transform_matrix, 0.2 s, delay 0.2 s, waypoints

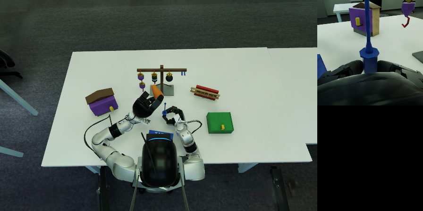R 312 -28 77, 30 93 -22, 95 -32 -4, 18, tips -28 74 127, -28 99 122, -56 44 53. L 300 -1 285, 66 -75 -12, -39 -47 79, 37, tips 25 60 123, 30 109 125, 53 41 49. Camera -126 -10 995, 48 1 -88, 0 -100 -2
right matrix: 0.106 0.948 0.302 0.312 0.192 -0.317 0.929 -0.028 0.976 -0.040 -0.216 0.077; gripper: 0.018; thumb: -0.028 0.074 0.127; index: -0.028 0.099 0.122; middle: -0.056 0.044 0.053
left matrix: 0.645 -0.393 0.655 0.300 0.468 -0.474 -0.745 -0.001 0.604 0.788 -0.122 0.285; gripper: 0.037; thumb: 0.025 0.060 0.123; index: 0.030 0.109 0.125; middle: 0.053 0.041 0.049

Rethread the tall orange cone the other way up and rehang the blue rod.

right matrix: 0.100 0.950 0.295 0.312 0.199 -0.310 0.930 -0.028 0.975 -0.035 -0.220 0.077; gripper: 0.000; index: -0.028 0.100 0.122
left matrix: 0.409 -0.571 0.712 0.305 0.366 -0.612 -0.701 -0.013 0.836 0.547 -0.041 0.273; gripper: 0.024; index: 0.030 0.110 0.125
